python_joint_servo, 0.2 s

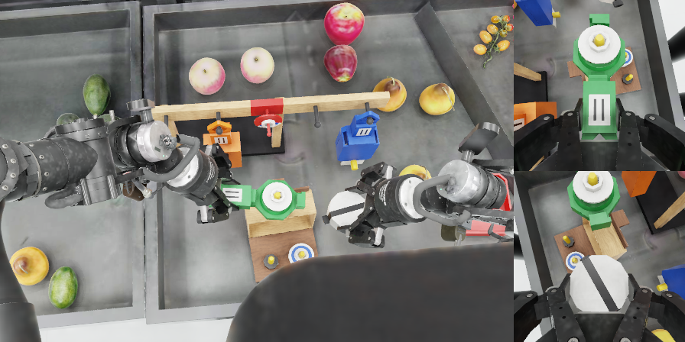R joints 72 -33 -23 91 68 -16 -10, 317 -116 207, 11 45 -88, 97 -25 -1, 68. L joints -85 18 32 -74 -67 9 30, 345 88 215, -2 -43 -90, -100 5 0, 39. Camera 101 48 1053, 33 0 -94, -1 -100 0
right.servo_j([1.262, -0.574, -0.405, 1.590, 1.181, -0.283, -0.182])
right.gripper.move(0.068)
left.servo_j([-1.488, 0.311, 0.564, -1.297, -1.163, 0.154, 0.523])
left.gripper.move(0.039)

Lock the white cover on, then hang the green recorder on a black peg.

right.servo_j([1.388, -0.524, -0.387, 1.564, 1.140, -0.290, -0.347])
right.gripper.move(0.056)
left.gripper.move(0.000)
